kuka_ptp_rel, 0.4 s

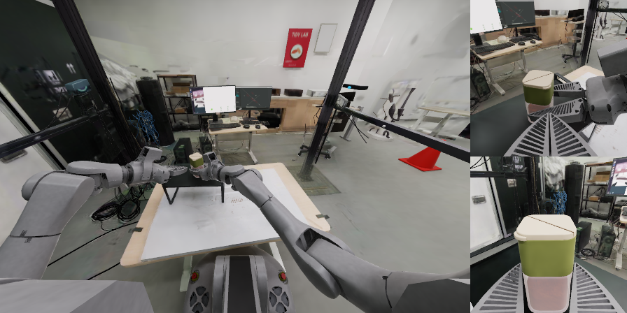R joints -50 1 -37 -92 9 -41 7, 495 233 201, 65 66 -38, 70 -71 -1, 73. L joints 82 33 -26 -132 -20 61 -44, 403 266 262, 74 -45 -50, -52 -85 0, 0. Base. Camera -114 23 673, 84 0 -55, 0 -100 0

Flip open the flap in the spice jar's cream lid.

R: PTP_REL {A1 -0.03, A2 -0.09, A3 -0.42, A4 0.90, A5 -0.28, A6 1.04, A7 0.16}
R: GRIP(32.3)
